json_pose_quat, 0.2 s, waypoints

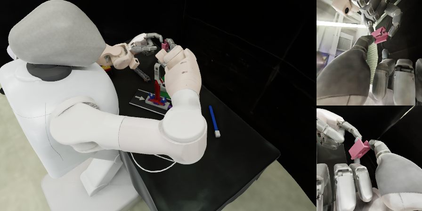R 483 8 368, 20 97 11, -9 -9 99, 42, tips -50 -72 200, -46 -124 200, -22 -78 97, -3 -80 91, 16 -85 80. L 465 50 354, 28 -94 19, 95 31 12, 38, tips -46 74 197, -44 121 197, -25 78 97, -3 80 93, 15 86 83. Camera -18 -594 950, 36 49 -79, 80 -61 -1
{"right": {"position": [0.483, 0.008, 0.368], "rotation": [0.100, 0.045, 0.667, 0.737], "gripper": 0.042, "thumb": [-0.050, -0.072, 0.200], "index": [-0.046, -0.124, 0.200], "middle": [-0.022, -0.078, 0.097], "ring": [-0.003, -0.080, 0.091], "little": [0.016, -0.085, 0.080]}, "left": {"position": [0.465, 0.050, 0.354], "rotation": [0.645, 0.410, 0.487, -0.424], "gripper": 0.038, "thumb": [-0.046, 0.074, 0.197], "index": [-0.044, 0.121, 0.197], "middle": [-0.025, 0.078, 0.097], "ring": [-0.003, 0.080, 0.093], "little": [0.015, 0.086, 0.083]}}

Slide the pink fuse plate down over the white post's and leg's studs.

{"right": {"position": [0.483, 0.007, 0.367], "rotation": [0.099, 0.045, 0.667, 0.737], "gripper": 0.027}, "left": {"position": [0.467, 0.051, 0.355], "rotation": [0.645, 0.411, 0.485, -0.424], "gripper": 0.040, "thumb": [-0.045, 0.075, 0.196], "index": [-0.044, 0.120, 0.197]}}
